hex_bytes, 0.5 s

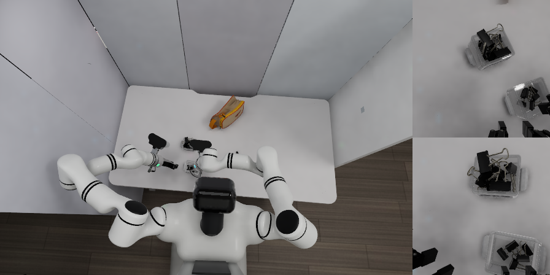R -69 1218 233, -24 97 4, 97 24 -1, 27. L -170 1183 252, 36 93 9, 82 -27 -50, 27. Camera 1276, 0 95 32, 100 0 0

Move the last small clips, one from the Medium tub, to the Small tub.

7F89577107F980380691F91D9518F97DD8509077B9
